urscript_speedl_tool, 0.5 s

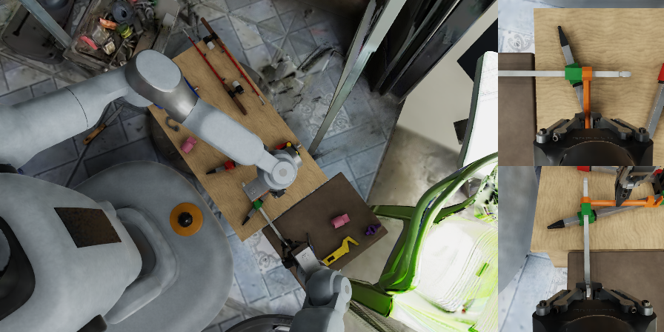R 109 1230 33, -28 88 40, 82 0 57, 7. L 70 1231 196, 0 100 1, -58 -1 81, 9. Camera 1424, 0 98 21, 100 0 0

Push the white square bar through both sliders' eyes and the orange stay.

speedl(in_tool([0.023, 0.000, 0.012, 0.00, 0.00, 0.00]), a=5) # right
rq_move(255) # right
speedl(in_tool([0.000, 0.000, 0.000, 0.00, 0.00, 0.00]), a=5) # left
rq_move(255) # left
